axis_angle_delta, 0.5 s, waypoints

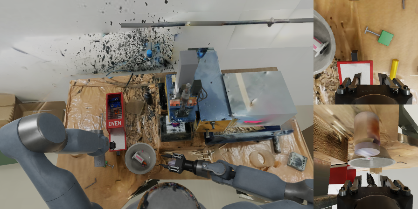R 299 -20 115, 32 87 -38, -94 34 1, 42. L 396 256 77, 27 2 -96, -2 100 1, 40. Camera 48 24 1187, 47 -3 -88, -5 -100 1

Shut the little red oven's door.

right position: 0.0 0.0 0.0; rotation: -0.77 -0.64 0.05 0.1; gripper: 4.2
left position: -4.2 -4.1 -2.1; rotation: -0.10 -0.93 0.35 4.3
